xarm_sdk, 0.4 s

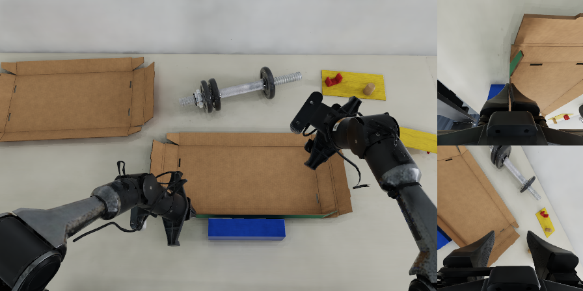R 375 -221 200, 45 9 -89, 77 -55 33, 65. L 227 62 49, 3 -39 -92, 100 2 2, 3. Camera 11 0 909, 42 0 -91, 2 -100 1
right.set_servo_cartesian([374.7, -221.2, 200.4, 159.7, -18.5, 60.8])
right.set_gripper_position(552)
left.set_servo_cartesian([227.2, 62.2, 49.0, 178.7, 23.2, 90.5])
left.set_gripper_position(21)

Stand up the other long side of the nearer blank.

right.set_servo_cartesian([423.1, -188.6, 109.3, 170.1, -2.6, 81.6])
right.set_gripper_position(451)
left.set_servo_cartesian([224.7, 65.0, 37.9, 179.2, 22.4, 90.8])
left.set_gripper_position(0)
